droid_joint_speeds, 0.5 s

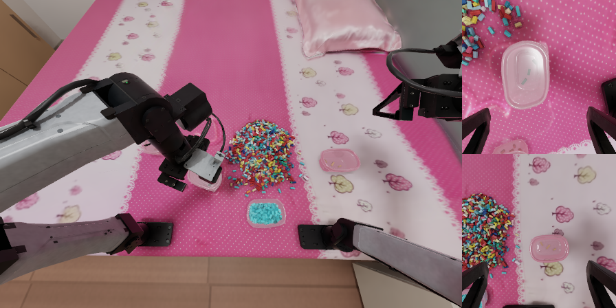R joints -12 76 97 -85 -5 -10, 269 -352 307, 45 0 -89, -1 -100 0, 97. L joints -42 86 76 -80 8 70, 177 123 158, -10 -10 -99, -93 36 5, 97. Camera 54 14 552, 40 1 -92, 1 -100 0

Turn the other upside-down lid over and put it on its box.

[0.00, 0.00, 0.00, 0.00, 0.00, 0.00, 0.00, -0.01, 0.00, 0.01, -0.01, 0.01, -0.01, 0.00]
